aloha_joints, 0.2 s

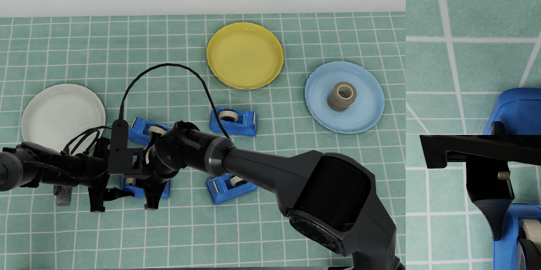R joints 56 116 -77 20 35 -50, 211 101 58, 1 46 -89, 100 -4 -1, 11. L joints -8 95 -29 -75 41 -32, 213 128 30, 0 -62 -79, 100 -2 1, 49. Camera -1 0 858, 35 -3 -93, -3 -100 3
[-0.132, 1.664, -0.498, -1.313, 0.719, -0.557, 0.49, 0.982, 2.018, -1.336, 0.354, 0.610, -0.869, 0.11]

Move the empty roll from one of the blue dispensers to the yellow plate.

[-0.132, 1.664, -0.498, -1.312, 0.719, -0.557, 0.48, 0.978, 2.010, -1.350, 0.340, 0.629, -0.855, 0.03]
